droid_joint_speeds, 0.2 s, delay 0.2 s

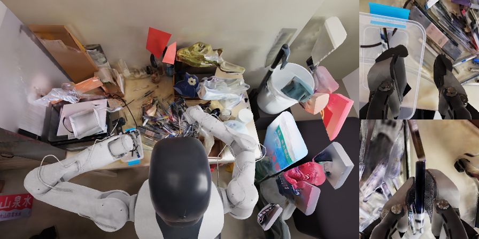R joints -23 -65 15 -78 -40 23 65, 556 -104 75, 48 5 -87, 46 -86 20, 10. L joints -29 -21 41 -131 -62 52 10, 390 249 179, 52 -5 -86, 29 -93 22, 28. Camera 55 -13 1265, 35 -2 -94, -7 -100 -1

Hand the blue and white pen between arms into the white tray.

[-0.38, -0.05, 0.54, -0.35, 0.56, 0.42, -0.16, 1.00, 0.20, -0.51, -0.29, 0.48, -0.23, -0.50, -0.19, 0.77]
